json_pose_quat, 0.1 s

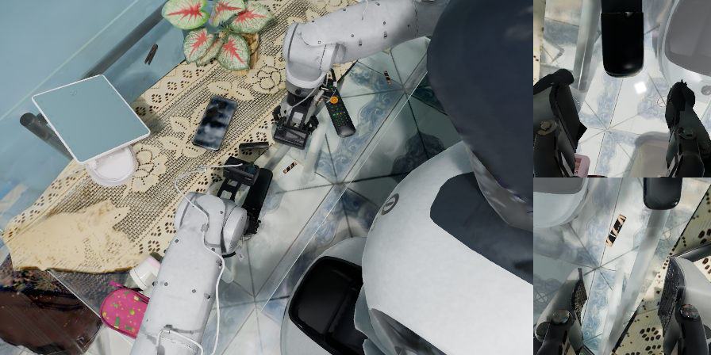R 371 -180 113, -9 38 -92, 97 22 0, 60. L 366 51 109, 6 -32 -95, -98 -20 1, 69. Camera 182 228 947, 21 -32 -92, -85 -53 0
{"right": {"position": [0.371, -0.180, 0.113], "rotation": [0.157, -0.611, -0.766, -0.123], "gripper": 0.060}, "left": {"position": [0.366, 0.051, 0.109], "rotation": [0.107, 0.765, -0.622, 0.127], "gripper": 0.069}}

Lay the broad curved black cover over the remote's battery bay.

{"done": true}
